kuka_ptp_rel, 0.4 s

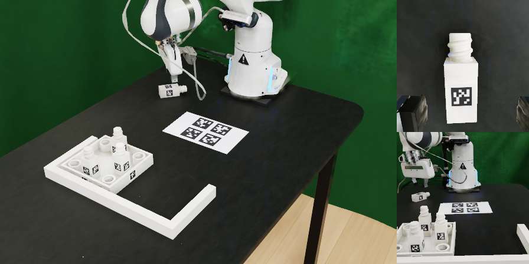R joints 36 15 -72 -171 72 160 -20, 144 -201 74, 1 10 -99, 68 73 8, 59. Camera 1278 619 770, -71 -45 -55, -54 84 0

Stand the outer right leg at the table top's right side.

PTP_REL {A1 0.06, A2 -0.27, A3 -0.49, A4 -0.19, A5 -0.78, A6 0.09, A7 0.05}
GRIP(60.2)
